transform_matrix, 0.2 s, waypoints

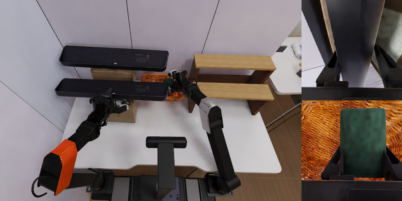R 547 -69 76, 65 31 -69, 43 -90 0, 51. L 366 258 227, 94 -2 -34, -34 1 -94, 53. Camera -111 40 901, 55 2 -84, 2 -100 -1
right matrix: 0.625 0.428 0.653 0.547 0.292 -0.904 0.312 -0.069 0.724 -0.005 -0.690 0.076; gripper: 0.051
left matrix: -0.023 -0.343 0.939 0.366 -1.000 0.010 -0.020 0.258 -0.003 -0.939 -0.343 0.227; gripper: 0.053

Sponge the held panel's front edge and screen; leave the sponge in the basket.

right matrix: 0.631 0.426 0.649 0.550 0.291 -0.905 0.311 -0.070 0.719 -0.008 -0.695 0.064; gripper: 0.010
left matrix: -0.014 -0.290 0.957 0.368 -1.000 -0.015 -0.019 0.260 0.020 -0.957 -0.289 0.236; gripper: 0.012
